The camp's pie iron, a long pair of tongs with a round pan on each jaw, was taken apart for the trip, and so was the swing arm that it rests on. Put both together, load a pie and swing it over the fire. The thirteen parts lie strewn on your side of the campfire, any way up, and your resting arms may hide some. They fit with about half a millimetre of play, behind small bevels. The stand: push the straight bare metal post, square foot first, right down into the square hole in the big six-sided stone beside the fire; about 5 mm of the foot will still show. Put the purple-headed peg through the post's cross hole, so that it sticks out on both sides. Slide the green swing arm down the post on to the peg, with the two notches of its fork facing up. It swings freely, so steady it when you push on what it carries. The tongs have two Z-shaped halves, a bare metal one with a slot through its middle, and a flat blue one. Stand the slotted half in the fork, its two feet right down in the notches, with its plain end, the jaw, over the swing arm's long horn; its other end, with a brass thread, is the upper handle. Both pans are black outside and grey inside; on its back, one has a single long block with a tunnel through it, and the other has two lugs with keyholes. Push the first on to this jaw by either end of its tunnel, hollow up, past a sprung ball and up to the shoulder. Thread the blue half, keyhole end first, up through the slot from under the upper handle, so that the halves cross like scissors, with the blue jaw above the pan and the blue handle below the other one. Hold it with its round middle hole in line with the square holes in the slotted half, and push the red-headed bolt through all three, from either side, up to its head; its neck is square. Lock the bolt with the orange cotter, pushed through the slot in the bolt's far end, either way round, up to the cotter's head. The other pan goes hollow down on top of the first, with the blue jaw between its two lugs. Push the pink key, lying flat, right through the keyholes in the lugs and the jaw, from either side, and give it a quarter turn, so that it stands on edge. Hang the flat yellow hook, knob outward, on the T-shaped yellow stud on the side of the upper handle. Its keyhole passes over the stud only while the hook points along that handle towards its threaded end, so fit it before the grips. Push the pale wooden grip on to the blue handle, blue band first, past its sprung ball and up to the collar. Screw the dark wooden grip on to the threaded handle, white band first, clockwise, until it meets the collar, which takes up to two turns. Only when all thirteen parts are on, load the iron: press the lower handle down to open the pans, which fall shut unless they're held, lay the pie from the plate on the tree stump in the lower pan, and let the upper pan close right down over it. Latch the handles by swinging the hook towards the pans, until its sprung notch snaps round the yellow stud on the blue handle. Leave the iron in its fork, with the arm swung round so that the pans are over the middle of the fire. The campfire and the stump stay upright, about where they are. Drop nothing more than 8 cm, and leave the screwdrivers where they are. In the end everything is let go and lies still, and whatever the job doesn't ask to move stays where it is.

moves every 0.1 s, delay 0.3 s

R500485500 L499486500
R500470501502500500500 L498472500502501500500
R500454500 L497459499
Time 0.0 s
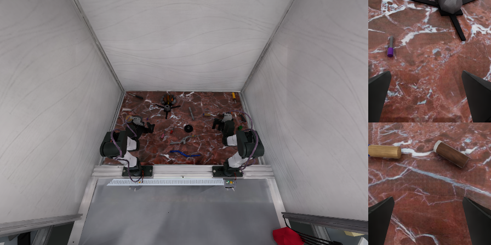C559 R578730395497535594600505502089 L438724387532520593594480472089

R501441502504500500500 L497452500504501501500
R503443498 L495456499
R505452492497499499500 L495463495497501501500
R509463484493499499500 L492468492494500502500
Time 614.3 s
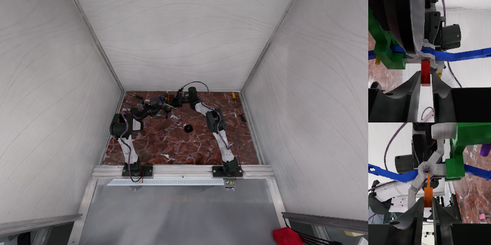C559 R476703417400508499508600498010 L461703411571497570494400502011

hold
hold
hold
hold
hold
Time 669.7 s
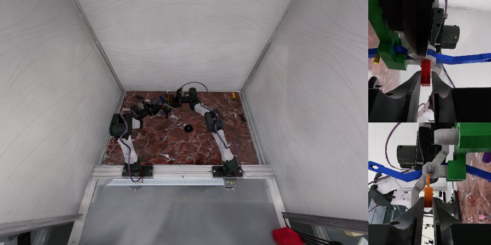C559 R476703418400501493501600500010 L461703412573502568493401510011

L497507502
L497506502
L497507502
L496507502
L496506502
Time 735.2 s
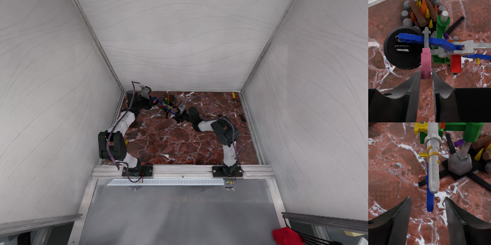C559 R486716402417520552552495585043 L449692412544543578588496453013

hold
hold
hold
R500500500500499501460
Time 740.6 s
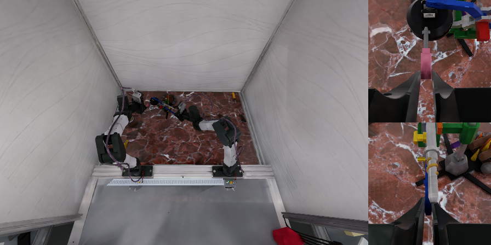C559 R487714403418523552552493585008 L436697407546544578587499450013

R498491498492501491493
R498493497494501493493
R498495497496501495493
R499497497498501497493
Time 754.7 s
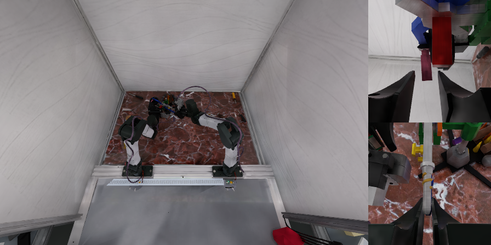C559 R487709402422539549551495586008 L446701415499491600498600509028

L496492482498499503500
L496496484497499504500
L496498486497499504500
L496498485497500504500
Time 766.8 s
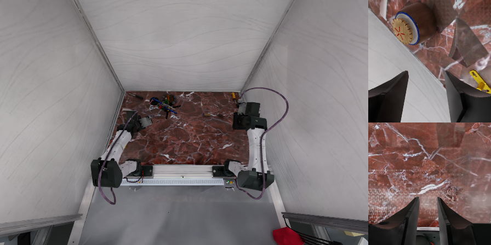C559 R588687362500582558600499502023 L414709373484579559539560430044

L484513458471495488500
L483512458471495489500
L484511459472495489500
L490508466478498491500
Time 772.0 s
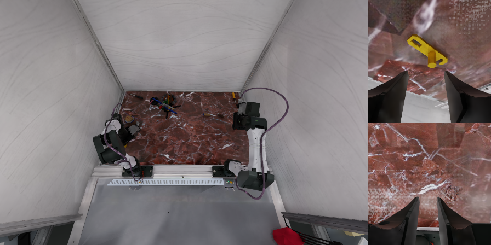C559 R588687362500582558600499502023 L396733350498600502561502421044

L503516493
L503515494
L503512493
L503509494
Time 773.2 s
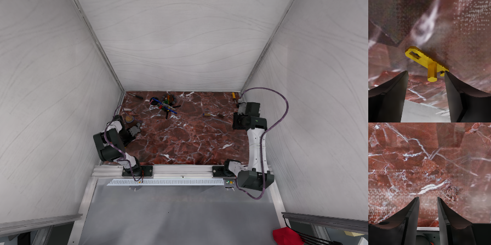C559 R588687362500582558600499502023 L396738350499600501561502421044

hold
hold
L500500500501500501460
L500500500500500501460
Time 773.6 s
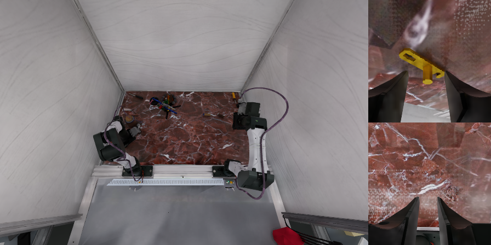C559 R588687362500582558600499502023 L397739349499600500561500421044

L500499500500500501469
L500498501500499501490
L500498501501499501490
L500499501500499501490
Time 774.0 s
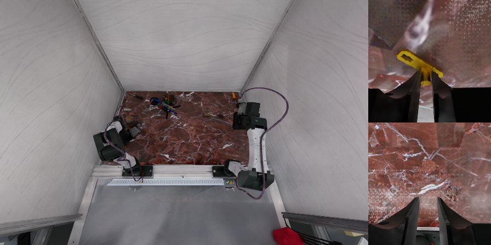C559 R588687362500582558600499502023 L397739349499600501561501421011

hold
hold
hold
hold
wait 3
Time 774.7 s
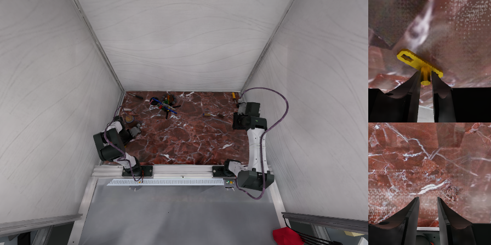C559 R588687362500582558600499502023 L397739349499600501562501421011

hold
hold
hold
hold
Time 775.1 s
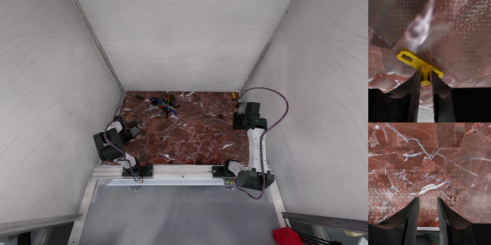C559 R588687362500582558600499502023 L397739349499600500563501422011

R485503505503496503477 L498488503502500500490
R471505511506491506477 L498478505503498501490
R470505512507491507486 L498476506503498501490
R462502517508488507500 L500472507503499500490
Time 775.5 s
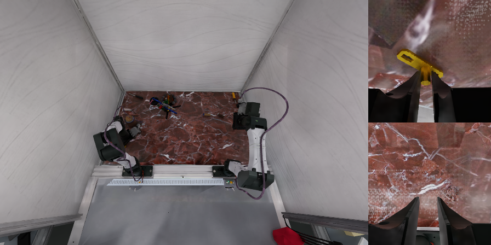C559 R588687362500582558600499502019 L397739349498600500562501422011

R460500522509487507500 L503473504
R459500523509486507500 L505475501
R456501524510484508500 L513471502503498494490
R455500525510484508500 L519466504505495490490
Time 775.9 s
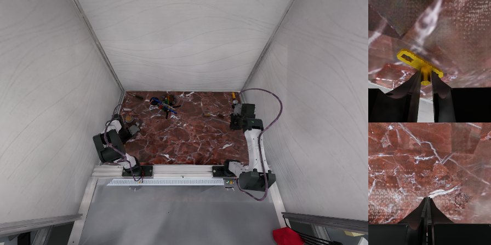C559 R580690364491580559599503511000 L396734351498600502563503423011

R456500524510485507500 L522466505506494488490
R459498522510485506500 L531470508508492483490
R464497521510486506500 L538476509509490479490
R465496520510486505500 L543480514512489476490
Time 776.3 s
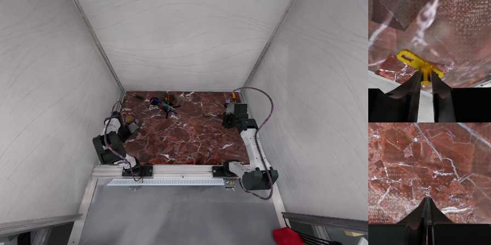C559 R568692369478575562596507526000 L398727352500600504565503424011

R465497519510485505500 L543479522515488475490
R458498520511483505500 L543483520514489475490
R453498522512481506500 L543486516512489475490
R455497521512482506500 L539489511509491478490
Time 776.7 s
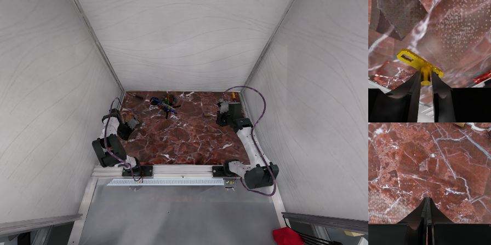C559 R559692374467569564592509538000 L406722354515598511571498430011

R453496522512481506500 L538489511510491478490
R452494523513481507500 L538489512510491478490
R454494521513482506500 L534489512510492480490
R456490520513483507500 L537485516512491478490
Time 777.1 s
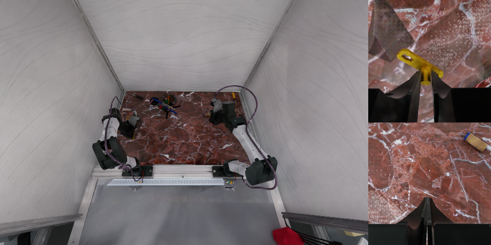C559 R548694379455564563585510552000 L415719357530593521577489437011

R460485519514484507500 L540483519513490476490
R460480520515484507500 L544481520514489473490
R459478520515484507500 L545479522515488472490
R454479521516482507500 L542479523515489473490
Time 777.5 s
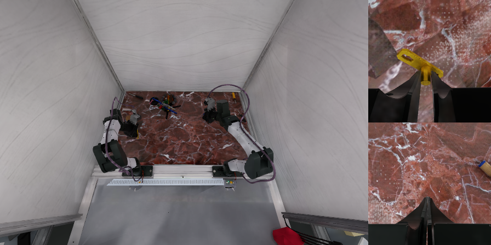C559 R537695384443556560576509564000 L423717359542586530580481444011

R448479523517480508500 L539478523515490474490
R450478522517481508500 L533478522514492478490
R449479521517480508500 L530478520513493479490
R448478521517480509500 L529477519513493480490
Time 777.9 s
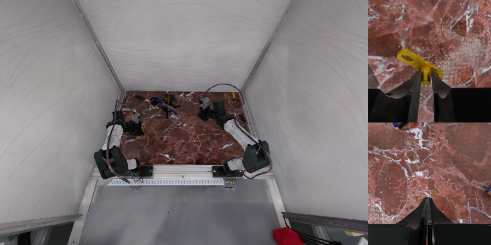C559 R528695389434549556568507573000 L434715363553573544582469452011

R450477520517481509500 L526478518513494481490
R448480519516482508500 L524479518513494483490
R447483518515483508500 L521479519513494485490
R447483517514484507500 L519480518512494487490
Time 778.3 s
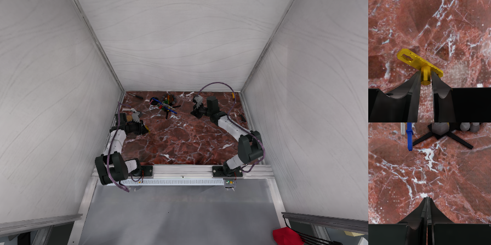C559 R516696395423541549555504583000 L442713366559560554581460457011

R450488517512488506500 L520478518513494485490
R454493517509492504500 L522476519514493484490
R462494516507495503500 L523475520515492483490
R469495517506497502500 L523473521516491483490
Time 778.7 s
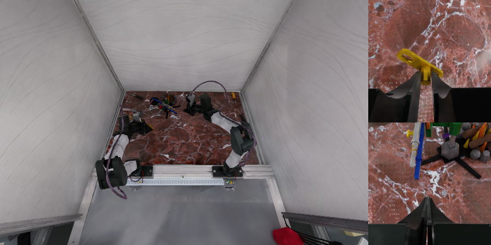C559 R503697400416534541544499590000 L448711369561550561578452461011

R481492513506499502500 L521473523515490483490
R487488509506500502500 L520474524515489483490
R490486505506499502500 L520472524515488483490
R490485504505499502500 L520473523515488482490
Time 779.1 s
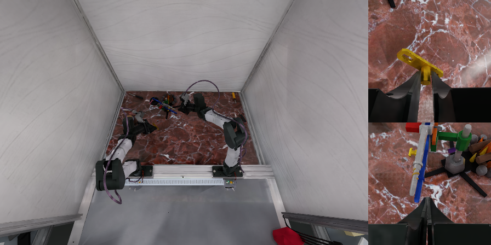C559 R494700404413533538540498592000 L456710371564537568573442463011

R490486503505499502500 L519470523516487482490
R490486503505499502500 L518467523517487481490
R491488502504499502500 L519458528519487481490
R494493501503499501500 L518452530521488482490
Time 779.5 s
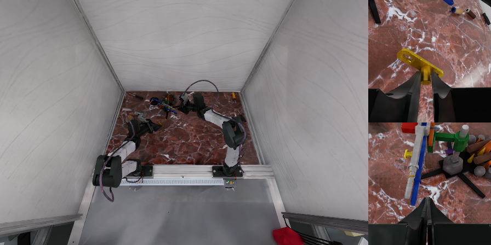C559 R493700405414532539540497591000 L464708375562525574567434466011

R498498501 L515449530521488483490
L512452529520490486490
R500502501 L510454528519492489490
R500502500 L509457526517494491490
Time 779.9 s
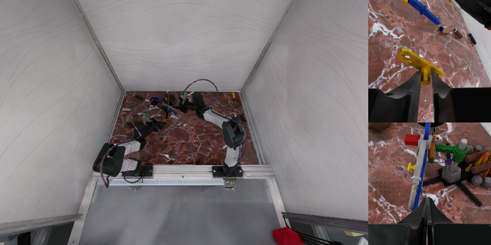C559 R491696406413529539539494592000 L471706380558513580561428467011

L508462522516496493490
L506466517514497494490
L504473514511497495490
L502478512509498496490
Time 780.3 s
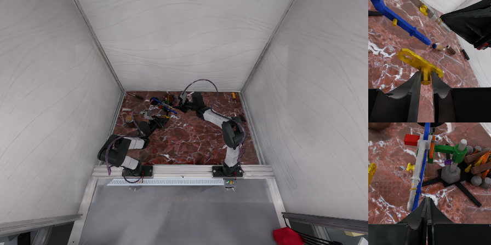C559 R491697406413529539539494592000 L476702386554503584558426465011

L502481512508498497490
L502483512507498498490
L502483511507499498490
L501481509508499497490
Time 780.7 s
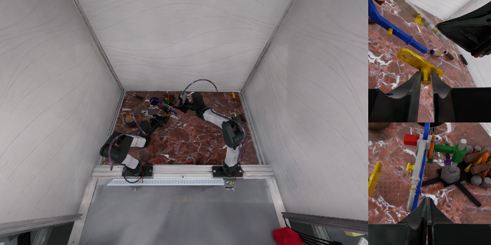C559 R491697406413529539539494592000 L477701388553500585557426465011

L501482508508499498490
L500481507508499498490
L500478507509499497490
L500478507509499497490
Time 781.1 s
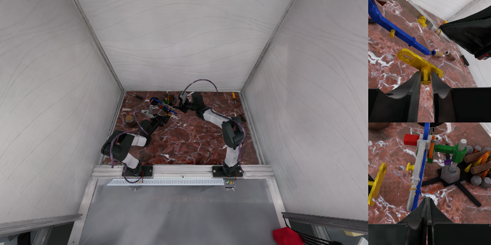C559 R491697406413529539539494592000 L477702389553501585557426466011

L500478506509499497490
L500479506508499497490
L500484504506499498490
L500491502504500499490
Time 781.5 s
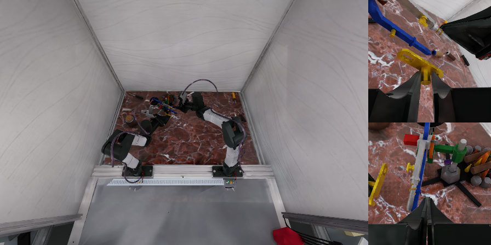C559 R491697406413529539539494592000 L478702390553500585557426465011

L500497501
hold
L501502499
L501502499
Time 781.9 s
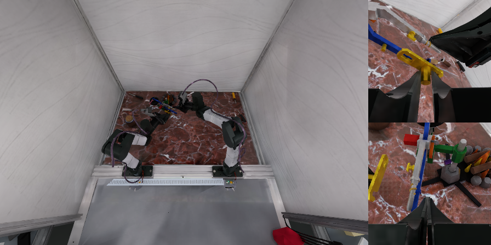C559 R491697406413529539539494592000 L478697391552493585555427460011

L500502499
L500502499
L500502499
L500502499
L500502499
L500502499
L500502500
L500502499
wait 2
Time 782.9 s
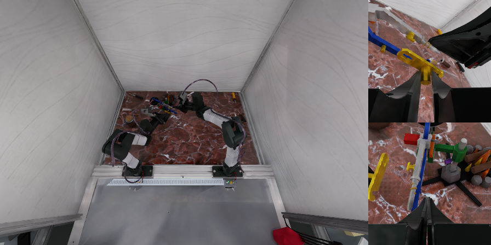C559 R491697406413530539539494592000 L478697391552493585555427460011

hold
hold
hold
R500501498
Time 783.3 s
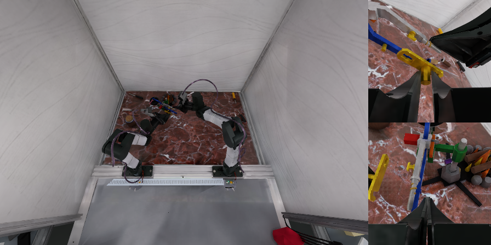C559 R491697406413530539539494592000 L478697391552494585556427461011

R499502495499499500500
R498502493
R497501493
R497501493499499501500
R499501494
R500501496
R501501497
R501501497
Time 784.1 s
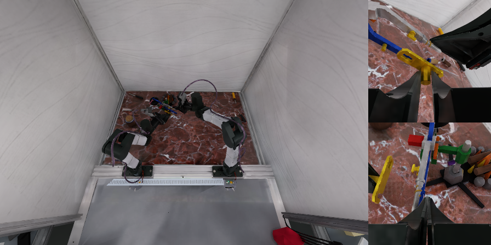C559 R489697405412530538538494592000 L478697391552494585556427461011

R501501497
R501501497
R501501497
R501500497
R501499498
R501497499
R500495499
R500495500
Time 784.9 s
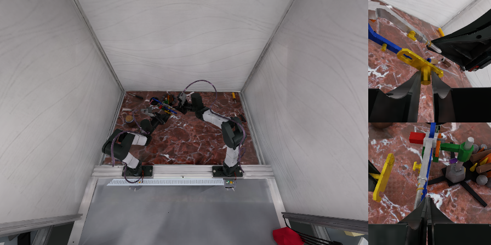C559 R489698404413530538538495592000 L478697391552494585556427461011

R500497500
hold
hold
hold
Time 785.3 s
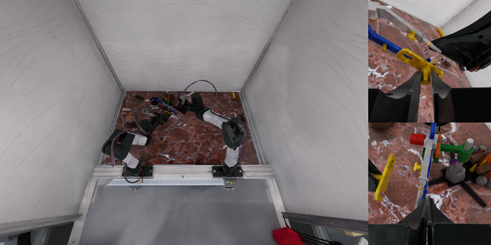C559 R489697404412529538538495592000 L478697391552494585556427461011

L502500504
L505500507500499500490
L506500509
L506500509
L506500512
L507501514500497500490
L507502516499497500490
L507502516499496500490
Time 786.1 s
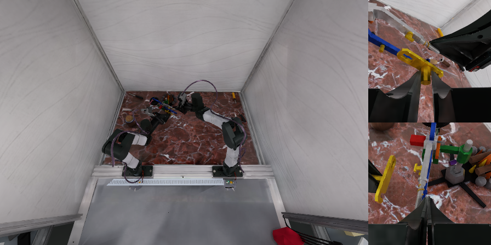C559 R489697404412529538538495592000 L479697391553493585555427460011

L504501514500497500490
L502503512499497500490
L501504510499497501490
L501503509
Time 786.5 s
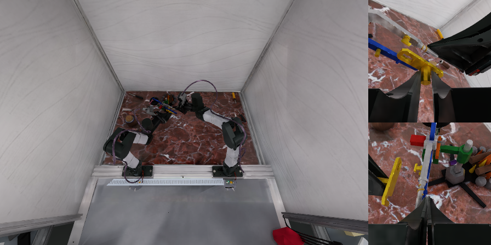C559 R489697404412529538538495592000 L480696393552493585555427460011

L501503509
L501503509
L502503507
L501503505
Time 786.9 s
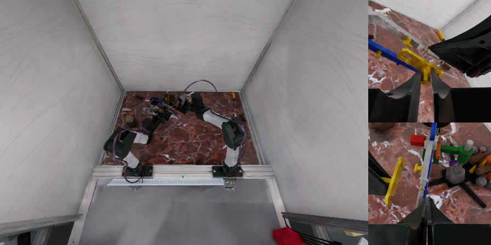C559 R489697404412529538538495592000 L480696394552493585556427460011

L500502502
hold
hold
hold
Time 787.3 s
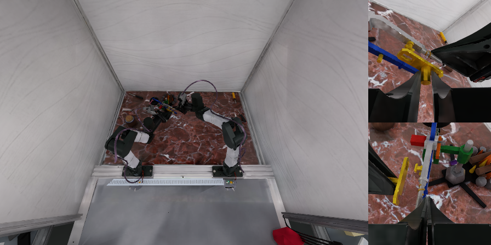C559 R489697404412529538538495592000 L481697396550494586557427462011

hold
L502500502
L504499504
L505500505
L505500505
L505500506
L504500505
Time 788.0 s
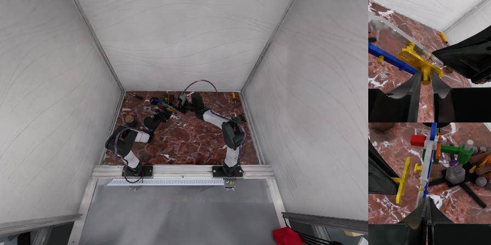C559 R489697404412529538538495592000 L481697397550494586557427462011

L504500505
L504501505
L503502505
L502501504
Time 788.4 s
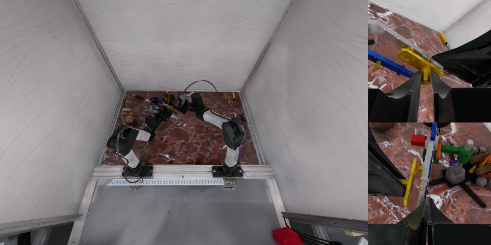C559 R489697404412529538538495592000 L483697398550494586557427462011

L501500502
hold
hold
hold
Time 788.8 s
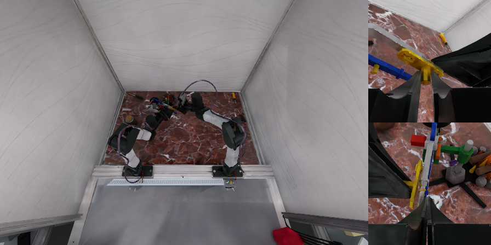C559 R489697404412529538538495592000 L484697400550494586557427461011

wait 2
L500501501504499506490
L500503501508499513490
L500505501511498519490
L499505501513498522490
L498507500511498519490
L498508498508499516490
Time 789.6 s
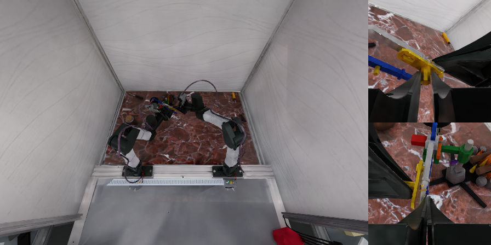C559 R489697404412529538538495592000 L484697400550494586561432459011

L497510497505499512490
L496511496504499511490
L496513495503499510490
L496515494502499510490
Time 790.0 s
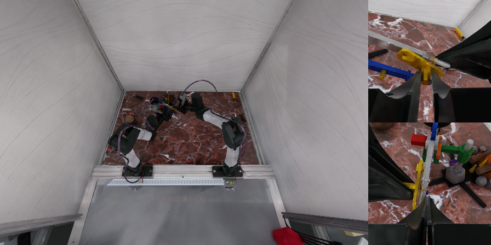C559 R489697404412529538538495592000 L484699400551494586572448454011

L495513494505499513490
L495511494509499517490
L494512493511499520490
L494513493512499522490
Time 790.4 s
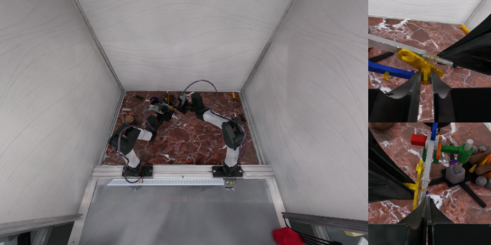C559 R489697404412529538538495592000 L484699400551494586576457452011

L494512493512499523490
L493512493513499523490
L493511494513499524490
L493511494513499524490
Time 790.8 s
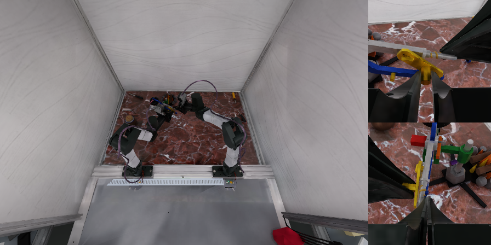C559 R489697404412529538538495592000 L484701400551495586583476449011

L493511494513499524490
L493511494513499524490
L493510495513499524490
L493510495513499524490
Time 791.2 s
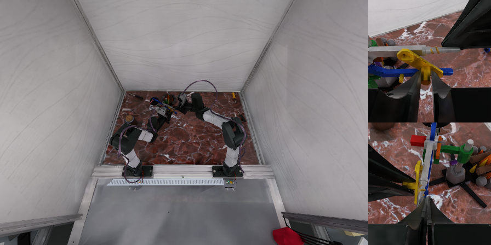C559 R489697404412529538538495592000 L483702400552495586586501448011

L493509495513499524490
L493509495513499524490
L493509495512500523490
L493508495512500523490
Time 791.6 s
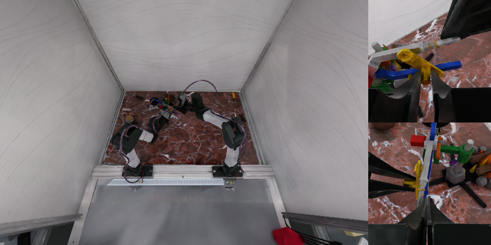C559 R489697404412529538538495592000 L482704401552496585583527451011

L493508494513500523490
L493508494513500524490
L496505495509500517490
L498503497505500510490
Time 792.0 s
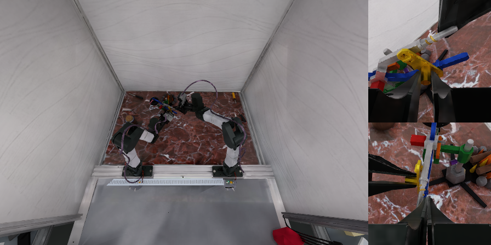C559 R489697404412529538538495592000 L480704402552496585575550457011

L500501498502501504490
L501500498
L501500498
L502500498
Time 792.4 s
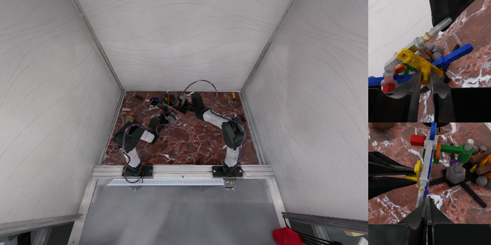C559 R489697404412529538538495592000 L479705402552497586566565463011

L502500498
L502500498
L502500498
L502500498
